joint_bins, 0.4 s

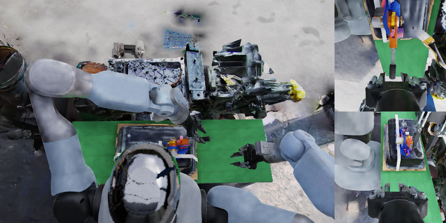R joints -39 -46 -17 130 49 16 -50, 199 -298 710, 2 45 -89, 100 3 4, 26. L joints 115 77 -88 -112 69 -24 -16, 283 -182 727, -16 -57 -81, 99 -6 -15, 45. Camera -28 -38 1726, 38 1 -92, 6 -100 1

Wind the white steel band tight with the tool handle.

128 128 128 128 128 128 128 64 138 129 123 130 132 124 134 110
